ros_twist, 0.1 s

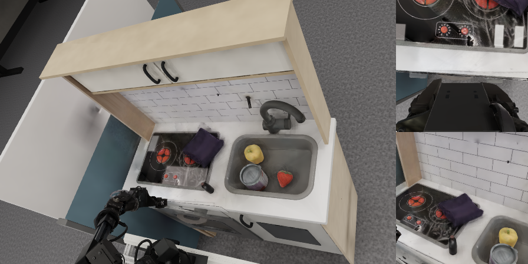R 151 84 64, 38 0 -93, 3 -100 1, 49. Camera -29 -501 767, 42 53 -74, 22 -85 -48

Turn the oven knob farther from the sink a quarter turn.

twist: {linear: {x: -0.046, y: 0.145, z: -0.050}, angular: {x: 0.06, y: -0.28, z: -0.11}}
gripper: {position: 0.050}
